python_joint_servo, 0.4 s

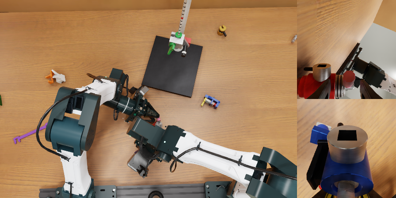R joints 61 93 55 -35 -3 -83, 159 46 74, 11 28 -96, 57 77 29, 28. L joints -16 120 63 -44 67 -7, 256 14 66, -32 -87 -37, 19 -44 88, 34. Camera 34 43 928, 32 -1 -95, -3 -100 0
right.servo_j([1.071, 1.621, 0.954, -0.610, -0.051, -1.455])
right.gripper.move(0.028)
left.servo_j([-0.282, 2.100, 1.105, -0.773, 1.177, -0.123])
left.gripper.move(0.034)

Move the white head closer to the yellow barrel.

right.servo_j([1.070, 1.615, 0.943, -0.610, -0.059, -1.455])
right.gripper.move(0.000)
left.servo_j([-0.187, 2.112, 1.209, -0.979, 1.117, 0.075])
